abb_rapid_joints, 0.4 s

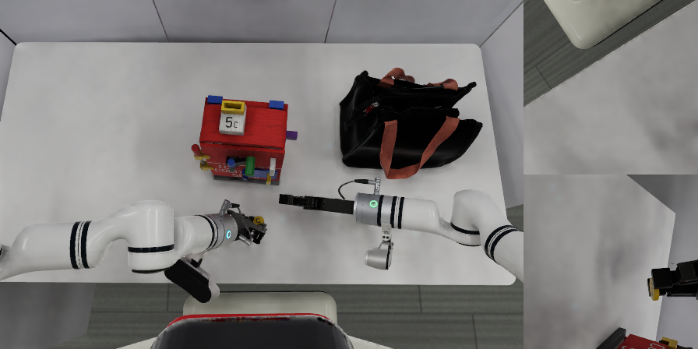R joints 27 89 -159 -49 -1 -56 -65, 296 -63 100, 20 91 -37, -17 40 90, 21. L joints -44 -97 153 105 -37 -54 -241, 249 5 72, 18 -40 -90, 55 80 -25, 23. Camera 147 -11 866, 25 0 -97, -1 -100 0
T_ROB_R: MoveAbsJ [26.8,89.3,-158.6,-48.8,-0.9,-56.5,-65.3], vmax, fine, tool0;
T_ROB_R: g_MoveTo 20.8;
T_ROB_L: MoveAbsJ [-44.1,-96.5,153.4,105.4,-37.0,-54.3,-241.2], vmax, fine, tool0;
T_ROB_L: g_MoveTo 22.8;

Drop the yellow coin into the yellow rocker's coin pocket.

T_ROB_R: MoveAbsJ [22.0,90.2,-159.1,-58.1,-2.2,-46.7,-69.9], vmax, fine, tool0;
T_ROB_R: g_MoveTo 19.6;
T_ROB_L: g_MoveTo 0.0;
